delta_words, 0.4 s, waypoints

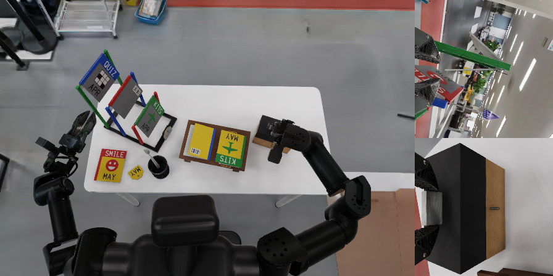R 351 1164 518, 17 87 47, -94 1 34, 50. L -462 1039 523, 41 -8 91, 86 -31 -42, 24. Camera 1315, 2 93 37, 100 -2 0

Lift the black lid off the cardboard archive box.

R up 31 near 1 tipaway 0 close 12 L right 0 tipaway 0 close 1
